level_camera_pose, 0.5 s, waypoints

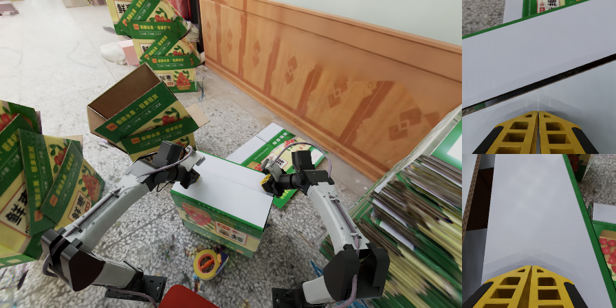R 139 631 404, -68 65 34, 48 6 87, 0. L -131 611 430, 46 75 48, 73 0 -69, 0. Camera 1053, 1 75 66, 100 -2 0
R535658351432565534548506587000 L467653357546575548573500431000

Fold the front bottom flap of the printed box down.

R534659348432565535549503587000 L468659359544576547573500431000
